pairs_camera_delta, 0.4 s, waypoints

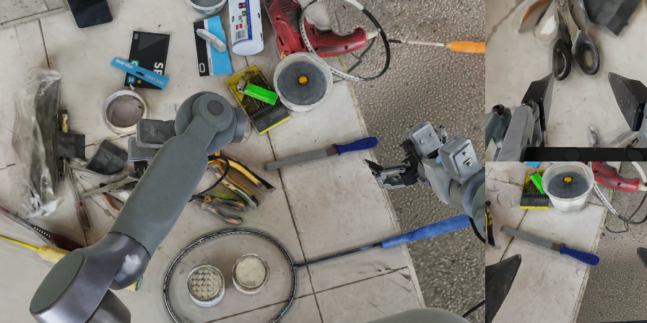R 252 -31 1300, -40 -33 85, 80 -58 16, 101. L -170 16 1429, -38 26 89, -5 -96 26, 50. Camera 1439, 0 -26 -97

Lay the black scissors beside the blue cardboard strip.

R: position x=+0 y=+0 z=+0 rotation rx=+0.1 ry=-0.1 rz=-0.1 grip=+1 | L: position x=-19 y=+12 z=+41 rotation rx=+0.2 ry=+0.5 rz=+1.3 grip=+23
